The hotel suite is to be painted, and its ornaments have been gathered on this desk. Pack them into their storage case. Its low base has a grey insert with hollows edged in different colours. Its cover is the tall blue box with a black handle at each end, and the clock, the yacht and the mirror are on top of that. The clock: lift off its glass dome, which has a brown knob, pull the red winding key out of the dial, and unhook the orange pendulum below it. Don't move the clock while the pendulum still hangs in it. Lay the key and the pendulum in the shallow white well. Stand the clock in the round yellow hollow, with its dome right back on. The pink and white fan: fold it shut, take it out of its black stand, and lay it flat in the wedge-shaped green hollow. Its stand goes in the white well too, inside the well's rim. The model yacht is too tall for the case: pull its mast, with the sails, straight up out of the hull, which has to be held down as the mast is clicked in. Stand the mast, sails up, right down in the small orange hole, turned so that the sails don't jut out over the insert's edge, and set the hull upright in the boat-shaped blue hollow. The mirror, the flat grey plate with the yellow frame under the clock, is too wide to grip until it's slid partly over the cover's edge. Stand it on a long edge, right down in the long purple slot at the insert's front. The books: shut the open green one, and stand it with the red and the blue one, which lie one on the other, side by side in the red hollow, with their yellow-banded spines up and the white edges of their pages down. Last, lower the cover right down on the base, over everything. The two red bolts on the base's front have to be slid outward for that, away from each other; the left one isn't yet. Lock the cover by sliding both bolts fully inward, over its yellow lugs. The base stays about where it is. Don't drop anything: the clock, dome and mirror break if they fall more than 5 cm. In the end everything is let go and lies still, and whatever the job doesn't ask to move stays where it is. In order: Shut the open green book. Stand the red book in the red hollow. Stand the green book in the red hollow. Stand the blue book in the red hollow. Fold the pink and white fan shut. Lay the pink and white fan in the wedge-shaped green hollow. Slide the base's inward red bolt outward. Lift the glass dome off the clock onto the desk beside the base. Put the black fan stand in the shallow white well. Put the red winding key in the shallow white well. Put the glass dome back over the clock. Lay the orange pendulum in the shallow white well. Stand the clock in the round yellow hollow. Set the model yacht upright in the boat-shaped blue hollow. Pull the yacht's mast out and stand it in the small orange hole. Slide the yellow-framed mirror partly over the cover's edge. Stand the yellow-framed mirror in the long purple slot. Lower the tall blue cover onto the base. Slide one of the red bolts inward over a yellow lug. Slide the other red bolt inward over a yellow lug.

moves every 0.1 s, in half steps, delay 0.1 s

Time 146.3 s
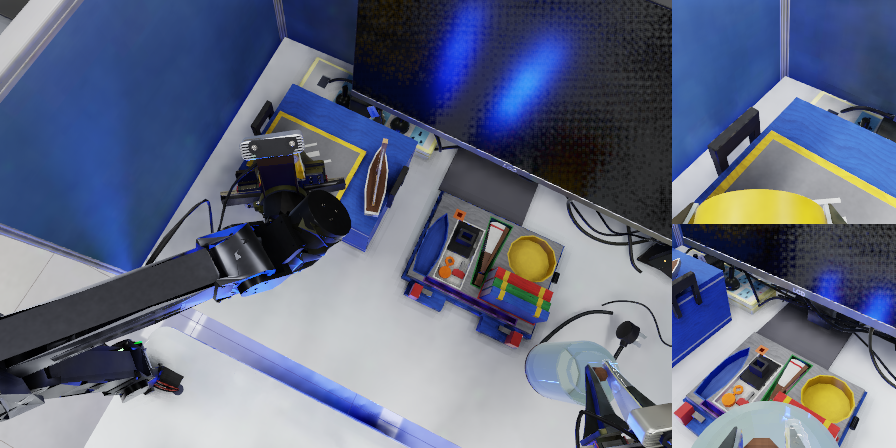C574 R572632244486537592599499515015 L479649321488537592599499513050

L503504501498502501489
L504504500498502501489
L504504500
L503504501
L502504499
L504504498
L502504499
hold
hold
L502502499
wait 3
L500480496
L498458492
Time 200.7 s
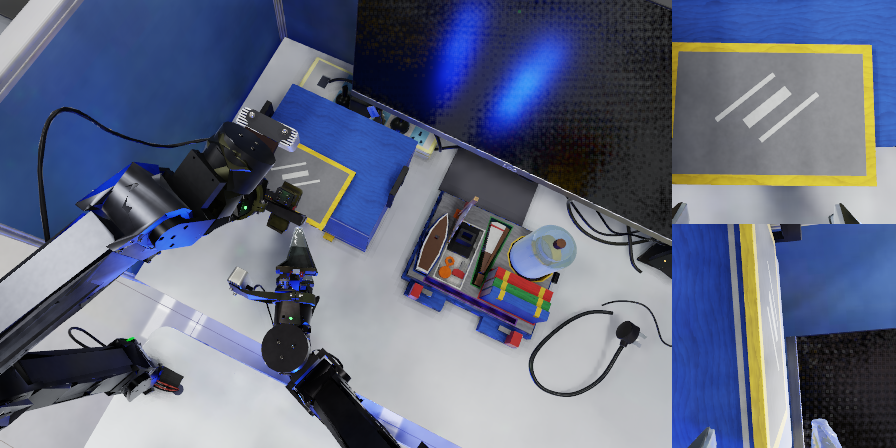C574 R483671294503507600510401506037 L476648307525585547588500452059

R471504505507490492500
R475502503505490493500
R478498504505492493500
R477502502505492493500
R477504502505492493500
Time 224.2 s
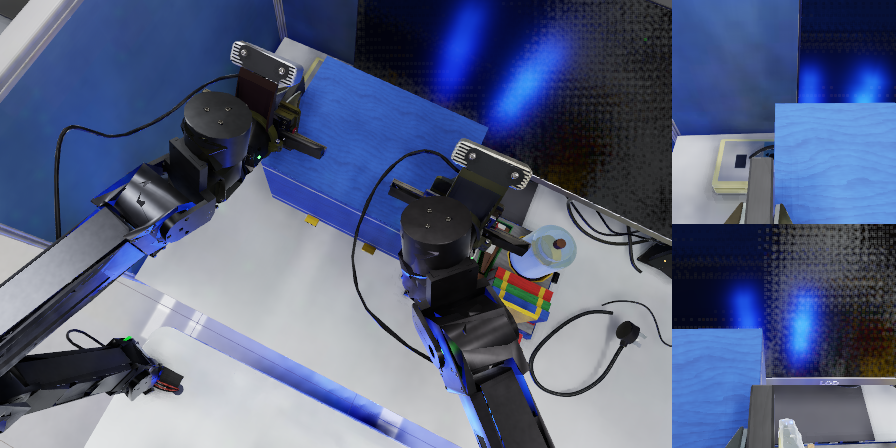C574 R544629302541541581589501454010 L487629332542540581589501454010

R547476477506500495490 L547478477504500494490
R558478472507500497490 L558478472505500496490
R570478466506500495490 L571482463504500494490
R545478478506500495490 L546480476504500494490
R545480478506500495490 L544480476504500494490
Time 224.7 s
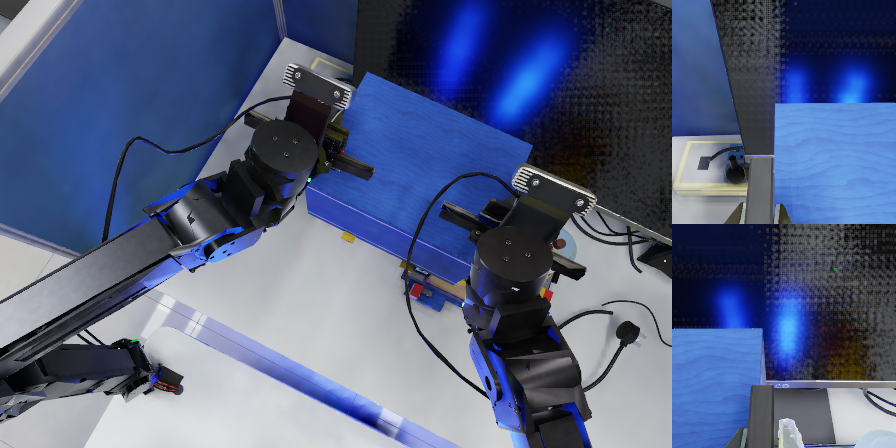C574 R557629295541541582589501454010 L501629325542540582589501454010

R559482474507500497490 L557480470
R568480467506500495490 L571482463504500494490
R545480478506500495490 L548482475504500494490
R545480478505500496490 L544482476
R557482475507500497490 L555480471
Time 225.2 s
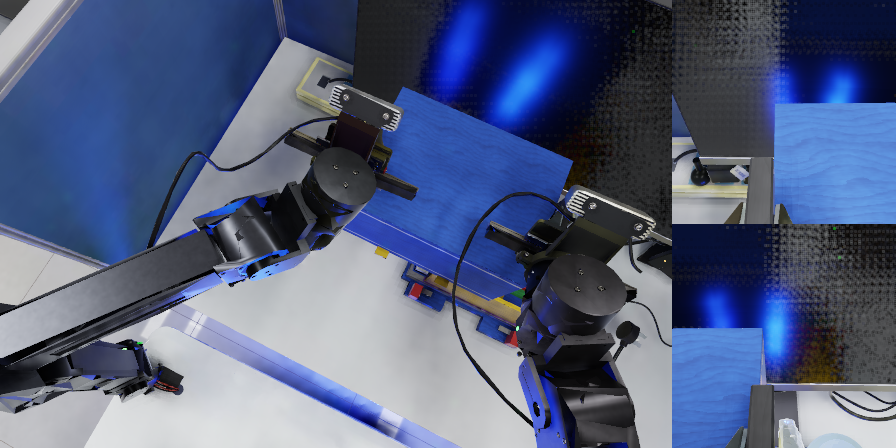C574 R569629289541540582589501455010 L513628319542539582589501454010

R568482467506500495490 L571482463
R543480479506498495490 L546484476
R543480479506498495490 L543482475
R555482476507498497490 L554480469
R567480468505498493490 L569484463500500496490
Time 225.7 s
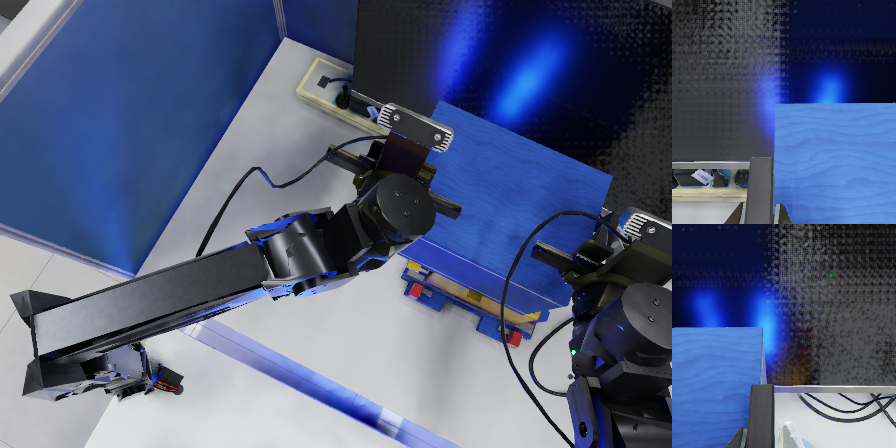C574 R583629283541540582589502455010 L526628313542538582589502454010

R541480480505498493490 L543484475
R536498483505498493490 L535502476
R544512481506498495490 L543516475
R540526485505498493490 L541532478
R523530493507498492490 L525536488502498495490
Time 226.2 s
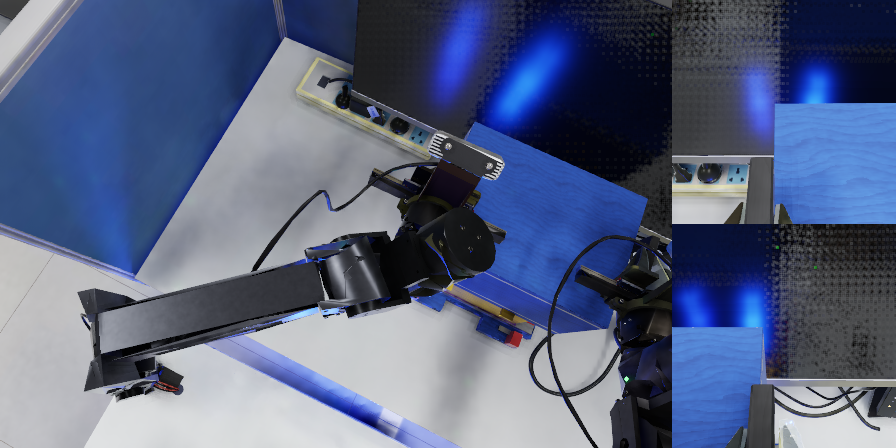C574 R595634277540542582589502455010 L538633306542540582589502454010

R512536501508500494490 L511538495502498495490
R508536503507500492490 L508542498502498495490
R507532505507500492490 L507536501502498495490
R506522508508500494490 L505526502504498494490
R506514508508500494490 L504520503504498494490
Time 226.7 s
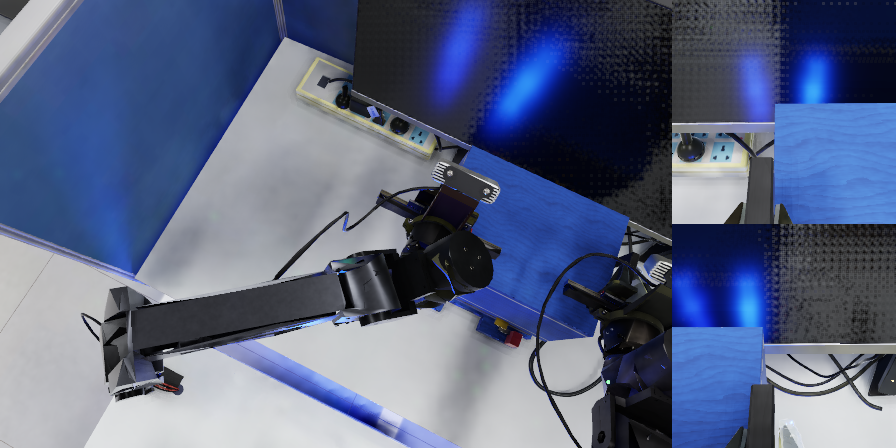C574 R597648275539543581589503455010 L541647305541541582589503454010

R505498506507500492490 L504502503504500494490
R505496506508500494490 L504500503504500494490
R505498506508500494490 L504500503
R503500505506500495490 L503502501
R503496505506500495490 L504500500
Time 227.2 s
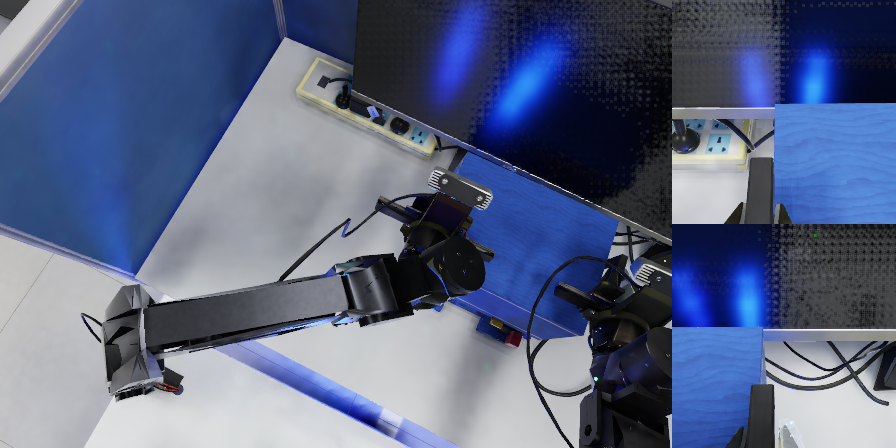C574 R597654276539543581589503455010 L541652305541541582589503454010

R503496505506500495490 L504498500
R503498505506500495490 L504498500501500497490
R504498505506500495490 L504500500
R504494505506500495490 L504496500
R504486505507500492490 L503490501
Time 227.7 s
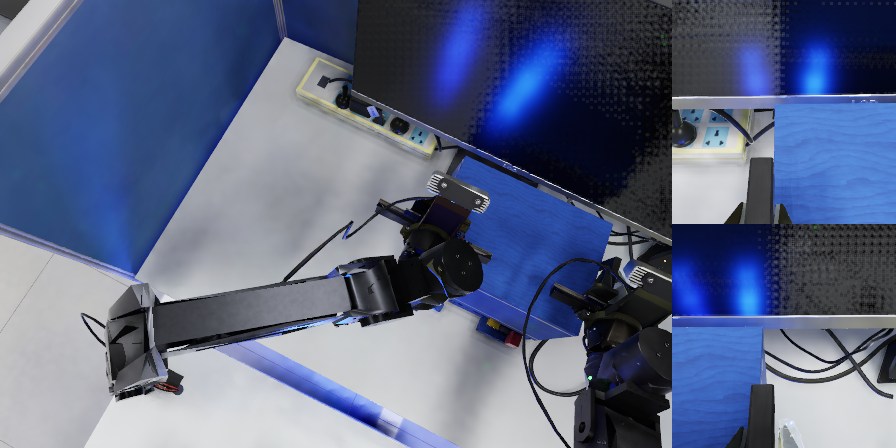C574 R598658276539543581589504455010 L541656305540541582589504454010

R504484503507500492490 L503488501
R504482503507500492490 L502486499502500495490
R504480505505500493490 L502486499502500495490
R503480505505500493490 L503486501502500495490
R502480504505500493490 L503486501502500495490
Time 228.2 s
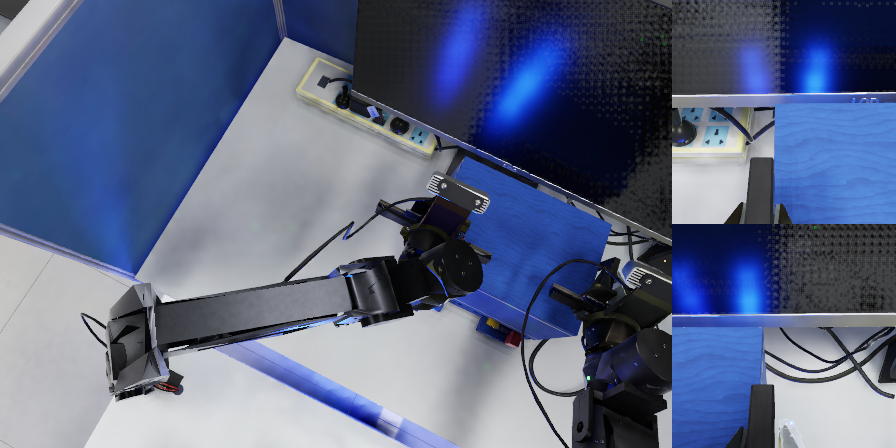C574 R598658276539543582589504455010 L541656305540541582589504454010

R504480503505500493490 L502486499
R502484504505500496490 L502490499
R501488502 L499492498
R501492502 L499494498
R501494502 L499496498
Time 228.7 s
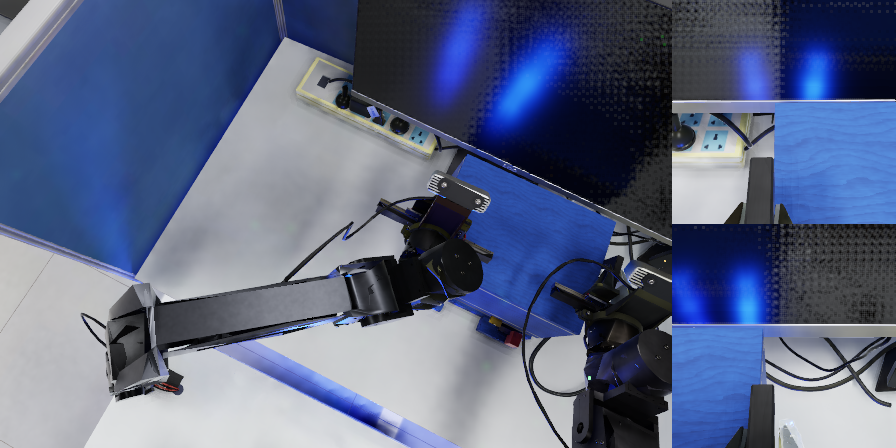C574 R598657276540541582589503455010 L541655306541540582589503455010

hold
hold
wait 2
R508506503498502501490 L510506502496502502490
R516514506495502504490 L520512506495502504490
R512520503495502504490 L518518505495502504490
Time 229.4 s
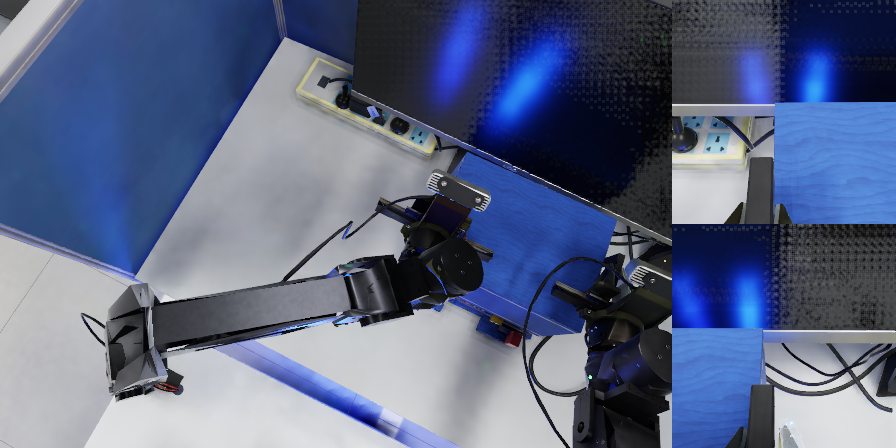C574 R598656277540540583590503456010 L542654306540540582589503455010

R506526499 L511524499
R501524497 L504524498
R498526496 L504524498
R497520495 L503520496
R496516495 L498514496
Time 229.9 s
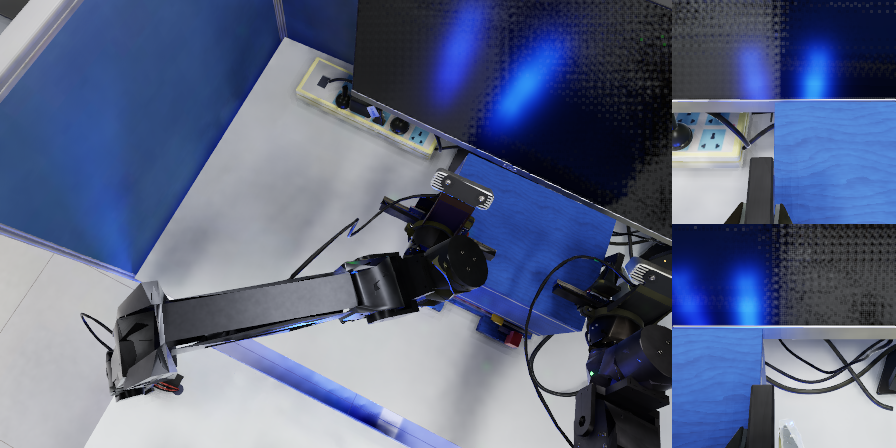C574 R599658278539541582590503456010 L543657307540541582589503455010

R495512494 L496512497
R493510495 L496508495
R493508495 L496506495
R493510495500502500490 L496510495500502500490
R493512495 L496512495
